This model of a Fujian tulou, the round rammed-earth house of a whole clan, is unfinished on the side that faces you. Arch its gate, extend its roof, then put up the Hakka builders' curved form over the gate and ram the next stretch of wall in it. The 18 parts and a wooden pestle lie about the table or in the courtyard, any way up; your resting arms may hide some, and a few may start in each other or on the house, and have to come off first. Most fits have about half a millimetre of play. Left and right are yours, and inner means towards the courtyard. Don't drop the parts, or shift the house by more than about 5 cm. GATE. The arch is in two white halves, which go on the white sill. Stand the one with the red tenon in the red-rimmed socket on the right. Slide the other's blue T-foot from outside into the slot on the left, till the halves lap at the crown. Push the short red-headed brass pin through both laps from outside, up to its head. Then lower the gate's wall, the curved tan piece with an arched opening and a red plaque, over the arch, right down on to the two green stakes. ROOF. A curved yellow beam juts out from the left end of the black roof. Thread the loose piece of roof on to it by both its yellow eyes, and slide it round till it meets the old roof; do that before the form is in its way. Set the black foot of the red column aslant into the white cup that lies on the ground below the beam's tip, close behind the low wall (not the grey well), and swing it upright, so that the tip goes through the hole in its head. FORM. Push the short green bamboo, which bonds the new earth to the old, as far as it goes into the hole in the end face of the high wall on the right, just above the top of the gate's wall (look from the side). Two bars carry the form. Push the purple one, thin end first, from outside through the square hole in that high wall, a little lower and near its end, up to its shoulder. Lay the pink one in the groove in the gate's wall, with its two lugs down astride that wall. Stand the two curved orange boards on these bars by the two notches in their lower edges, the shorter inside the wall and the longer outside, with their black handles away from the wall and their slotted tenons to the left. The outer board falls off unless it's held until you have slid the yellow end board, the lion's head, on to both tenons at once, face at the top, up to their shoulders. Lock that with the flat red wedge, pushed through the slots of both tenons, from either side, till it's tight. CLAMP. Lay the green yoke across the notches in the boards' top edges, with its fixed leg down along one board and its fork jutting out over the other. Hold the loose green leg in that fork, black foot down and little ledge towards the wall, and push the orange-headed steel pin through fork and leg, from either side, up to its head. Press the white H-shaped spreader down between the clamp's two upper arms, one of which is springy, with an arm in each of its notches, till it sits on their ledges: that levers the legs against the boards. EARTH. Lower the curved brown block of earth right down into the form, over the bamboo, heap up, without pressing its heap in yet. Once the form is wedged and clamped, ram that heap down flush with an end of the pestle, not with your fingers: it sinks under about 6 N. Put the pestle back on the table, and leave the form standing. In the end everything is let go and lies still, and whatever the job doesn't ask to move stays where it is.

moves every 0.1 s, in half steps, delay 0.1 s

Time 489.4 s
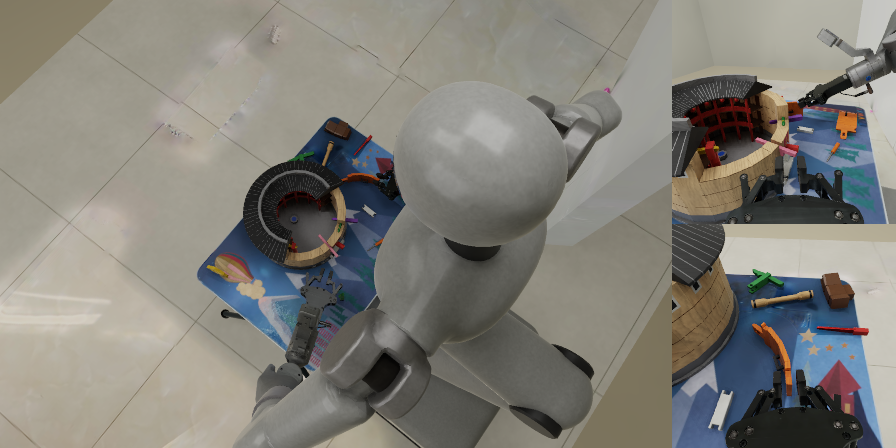C573 R526848391424550541547500588016e618747378 L494829323531509595595500469015e473751235

R485506509
R489504508500500500495
R493502505500500500495
R496500503500500500486
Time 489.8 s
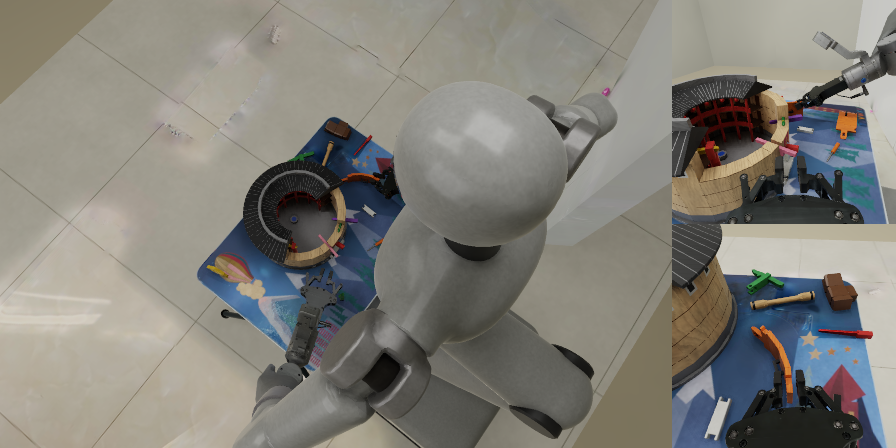C573 R524849392424550540547500588013e616748378 L494829323531509595595500469015e473751235

R496498503500500500488
R498498502500500500495
R498498500500500500495
R498498500500500500495
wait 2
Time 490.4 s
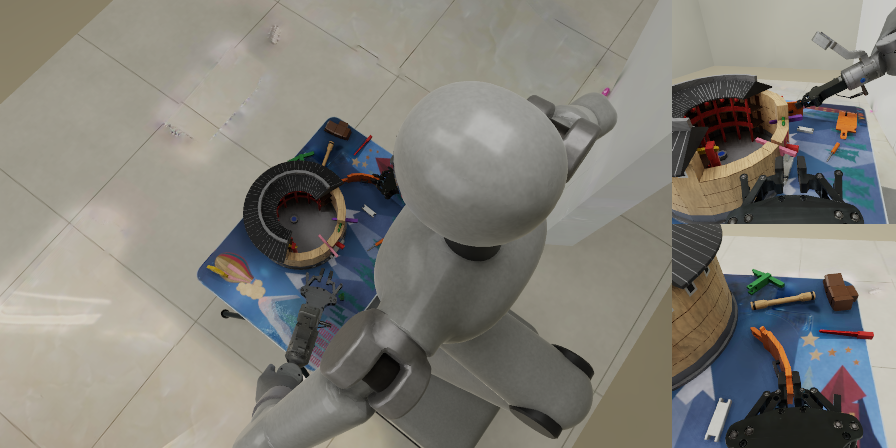C573 R524849392424550540547500588006e617747378 L494829323531509595595500469015e474751235

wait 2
R507480491494500501495 L501494496507506517500
R513462480488500502495 L500488490514512534500
R532452450468498503495 L492484489518514550500
R547450427450496506495 L490482489522516557500
R553452416438492506495 L488482490525516563500
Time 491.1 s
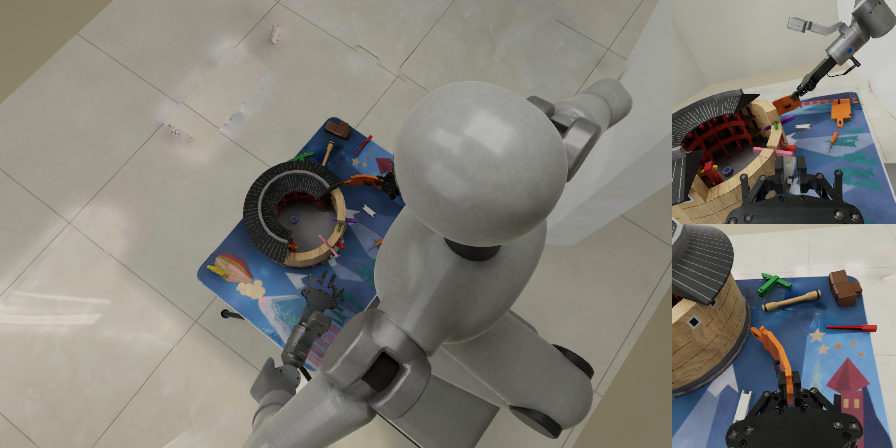C573 R526842388423553535547511587006e621742382 L496828320538509592589523461015e475750232

R553454416434492507495 L488482490525518567500e520492460
R539456417434494507495 L490480489525518569500e510484464
R527462415434494507495 L489478492525518569500
R502466415432494507495 L492480491525520565500
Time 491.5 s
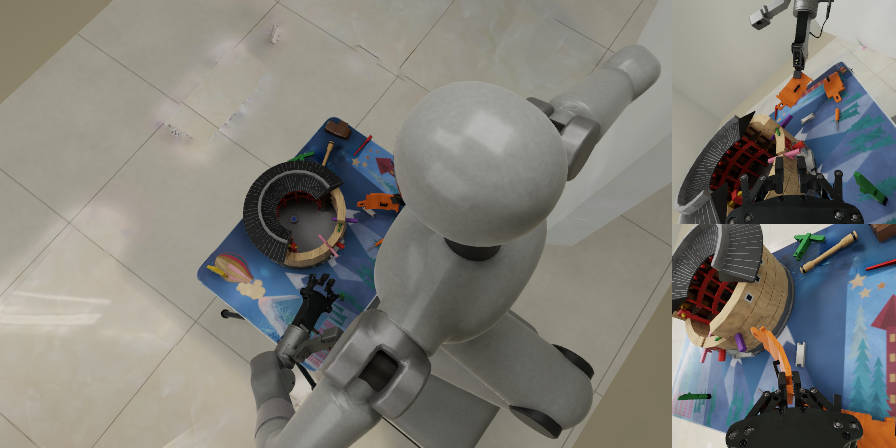C573 R536832369418558500541558571006e628727389 L496825317546515587558569457015e477747224

R489472419432494507495 L494480491524520561500
R463476423433494509495e497530480 L496480490524520561500
R450486429435496509495e487552472 L498480490522520561500
R436490433433498509495 L498480490522518557500
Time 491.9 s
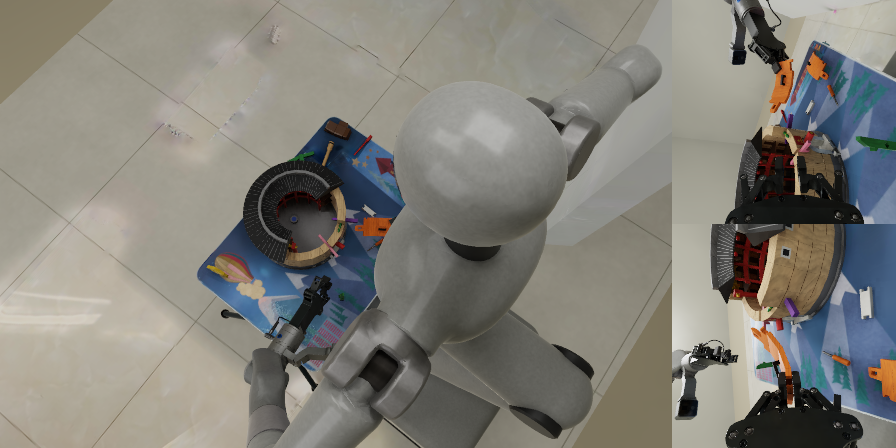C573 R532826352416546469535587535006e627729388 L495822315551524583513593466015e475742219

R428494433433496509495 L500478490521518551500
R422494434440496508495 L511484502514512536500
R424494431444496507495 L517490515508508523500
R437492439461496506495 L514496514504504510500
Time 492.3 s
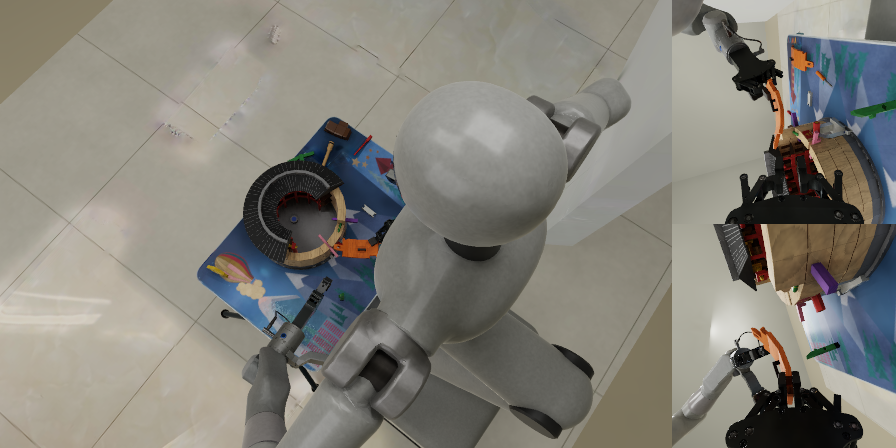C573 R518824338416522451529595492006e619743382 L496820315550531581478595477015e473736215

R451492447476498504495e469542460 L503498506
R475496472490500502495e490520473
R494500489
R504504499
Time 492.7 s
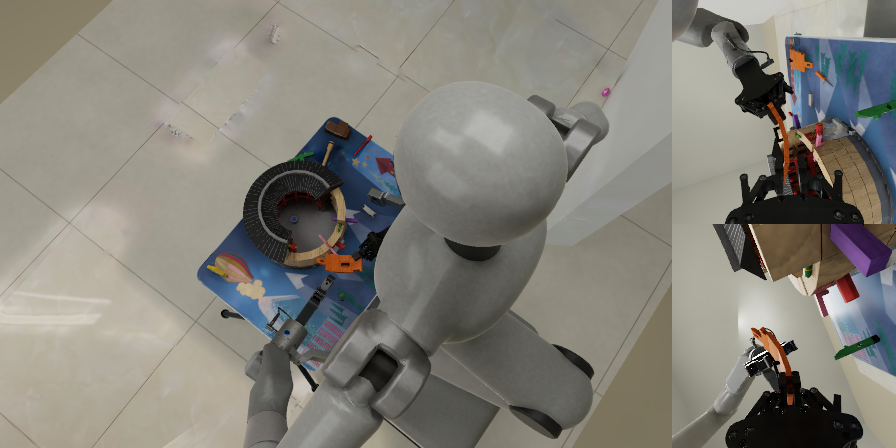C573 R510823330416511447527594478006e613751376 L497819315550532580476594478015e474736215

R504504497
hold
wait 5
L508504511
L511506520
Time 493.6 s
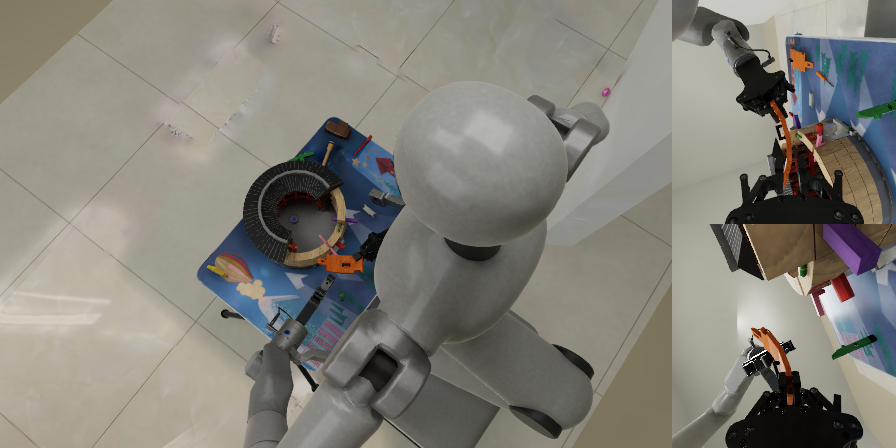C573 R510823329416512447527594478006e613751375 L497819316550531580476595478015e474737215

L513506520
L510506514
L508508511
L508506511
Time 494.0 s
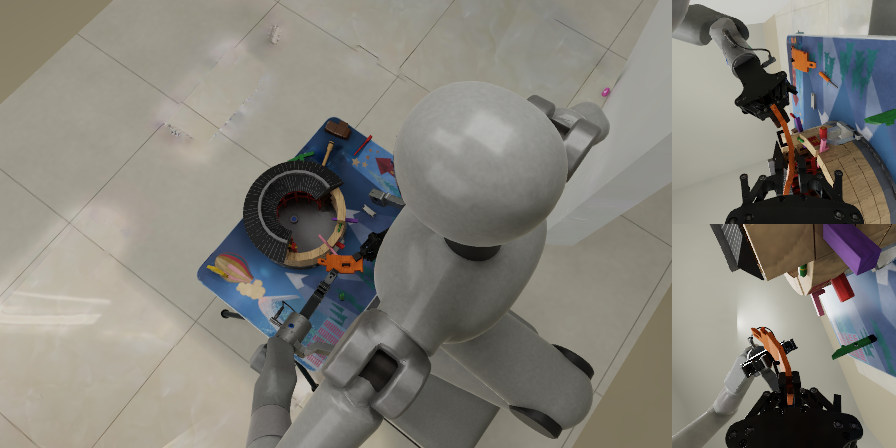C573 R510823329416512447527594478006e613751375 L499820320550531581476595479015e474739217

L510506509
L509506507
L509506507
L507506503
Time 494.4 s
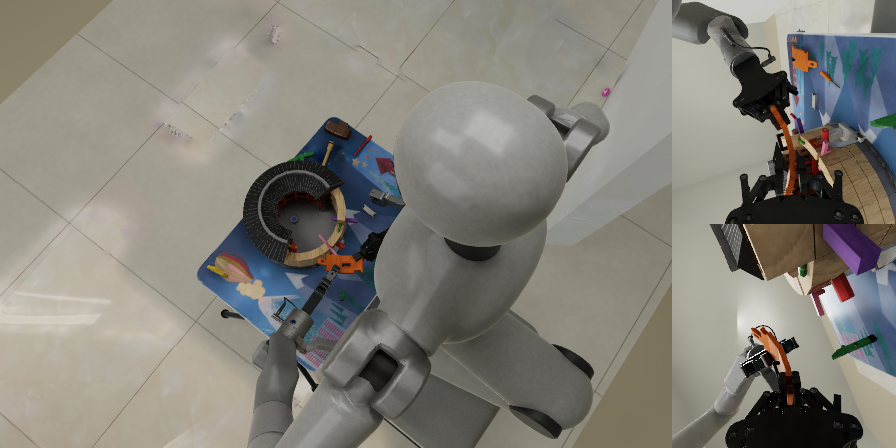C573 R510823329416512447527594478006e613751375 L500821322550531581476595479015e475740218

L506504501498500502496
L506504501
L508502499498502500486
L505504495498502498488
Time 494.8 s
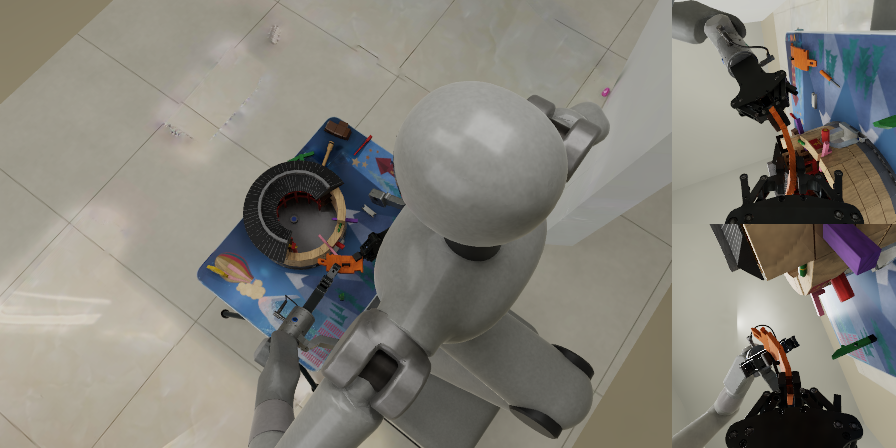C573 R510823329416512447527594478006e613751375 L500821323550532581475594478009e475741218

L506502497500502498494
L506502497500500498494
L506500497500500500494
L506500497
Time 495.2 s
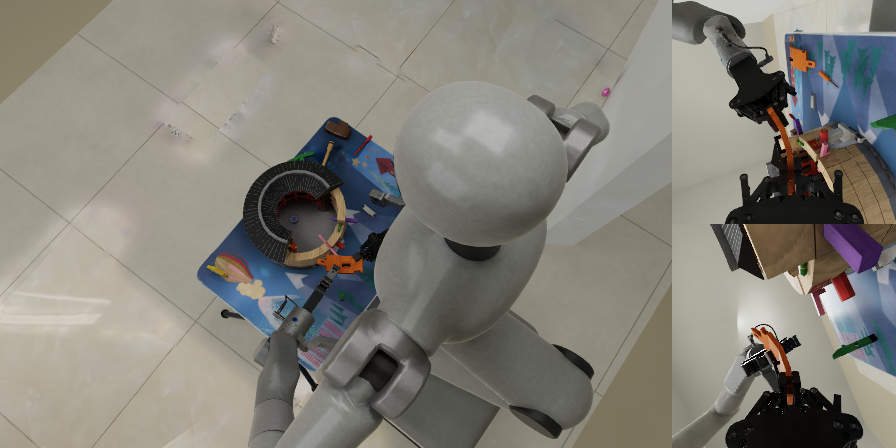C573 R510823329416512447527594478006e613751375 L500822323550532581475594478006e475741218

L506500497
L504500497
L504500497
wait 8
R498500502500500500514
R498500502500500500511
R498498502500500500509
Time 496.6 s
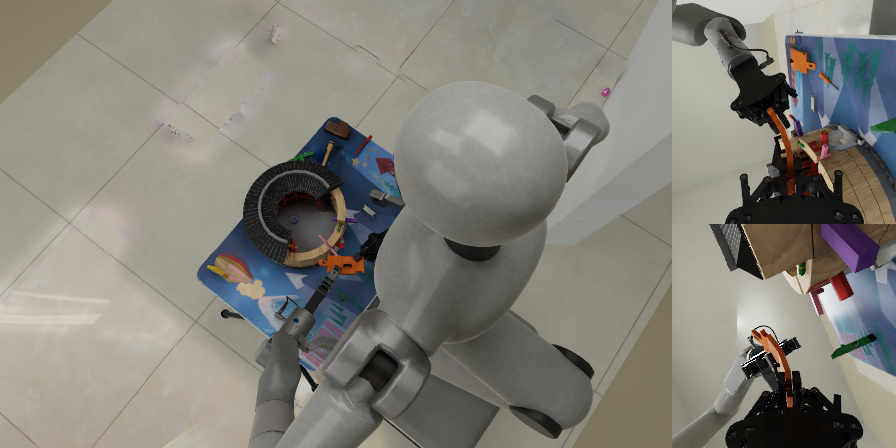C573 R510823329416512447527594478011e613751375 L501821322550532580475594479006e475741218

L490502504
R501498496 L490502504
R501498496 L490502504
R513496504 L492500503
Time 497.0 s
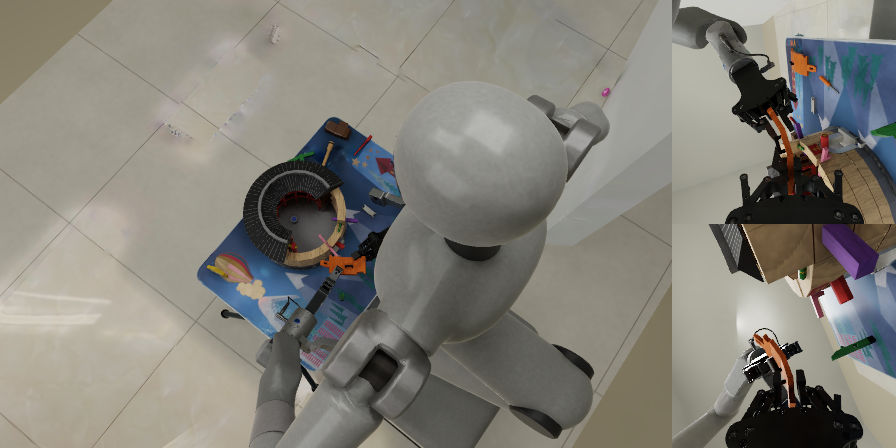C573 R510823330416512448527594478016e613751376 L502822322551532580475594478006e475741218

R524496512 L494498503
R531496515 L489488492495496497495
R529492516 L483476481489490492495
R520482511 L487468492475480484495
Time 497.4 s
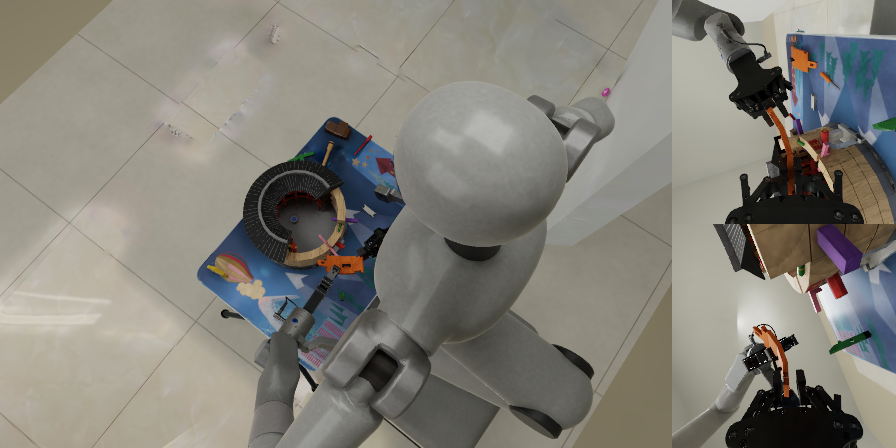C573 R514822332416512447527594478016e615749377 L500820321549533581477594475006e475739217

R513474506 L494464513466472477495
R506476501 L500468535463468474495
R502484500 L497482543459464472495
R500492500 L496488549459462470495
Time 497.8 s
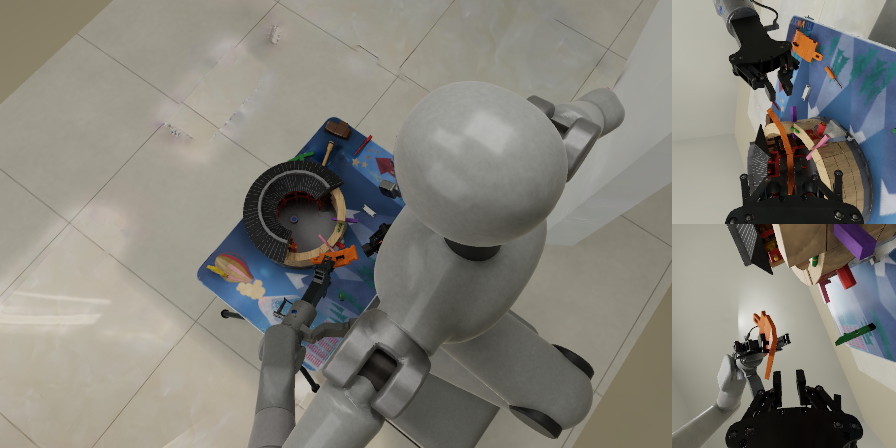C573 R516818333416512447527594478016e618745379 L497815325537547580501586449006e475734212

L498490551459464470495
L498492551461464470495
L495492554461462472495
L495496554459462472495
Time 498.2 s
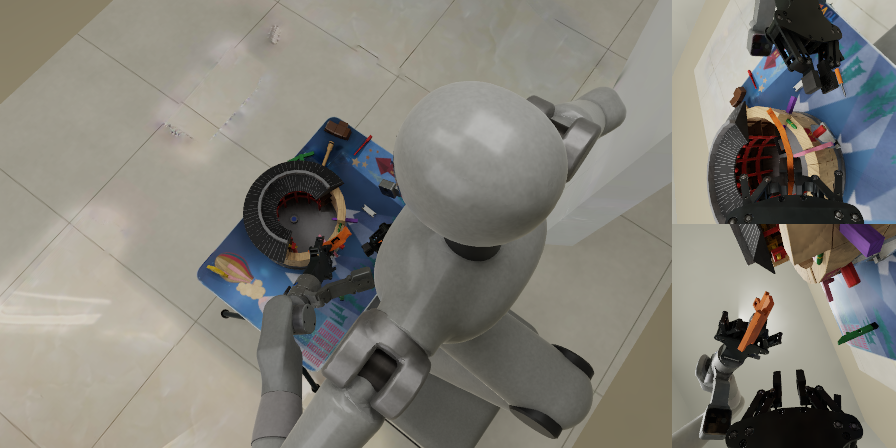C573 R516817333416512447527594478016e619745380 L496815334528565571536561430006e476739216

L495494556461462472495
L493498558461462472495
L492504560461462470495e514560595
L493520546463466474495e517550588
